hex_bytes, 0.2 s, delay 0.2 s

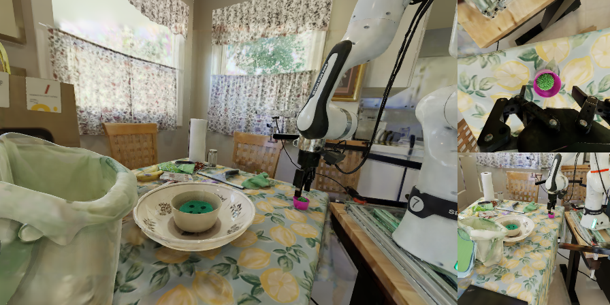R 303 272 652, -1 100 -1, -67 -1 -74, 88. Camera 326, 2 20 98, 100 -8 0

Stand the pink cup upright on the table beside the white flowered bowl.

7FA7FA85A800800800001
